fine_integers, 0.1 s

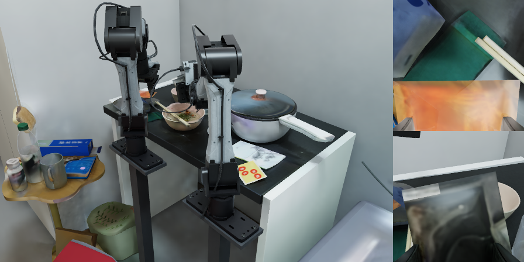R 252 249 154, 31 92 -22, 95 -31 3, 46. L 173 382 118, 14 8 -99, 52 -86 0, 56. Camera -496 -650 628, 58 65 -49, 74 -67 0
25163,24882,15377,-16208,-12048,-13185,4586,17331,38246,11762,-29743,-8292,-2435,5603

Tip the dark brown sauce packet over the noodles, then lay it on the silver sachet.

24687,24492,12623,-16894,-11948,-12764,4046,17326,38219,11732,-29759,-8285,-2417,5014
